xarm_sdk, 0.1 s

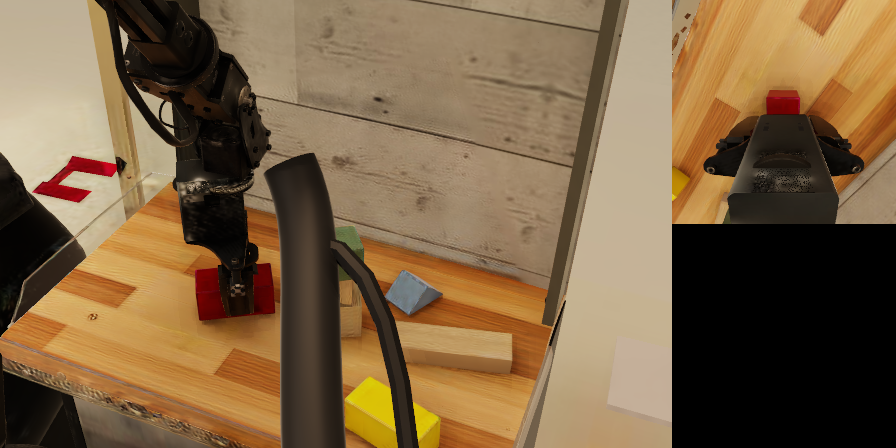R 296 32 28, 1 0 -100, 86 52 1, 46. Camera -144 -227 453, 75 30 -59, 37 -93 0
arm.set_servo_cartesian([295.5, 32.0, 28.3, 179.6, 0.0, 121.1])
arm.set_gripper_position(760)

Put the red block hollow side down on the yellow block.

arm.set_servo_cartesian([294.1, 32.1, 23.0, 179.7, -0.2, 121.1])
arm.set_gripper_position(327)
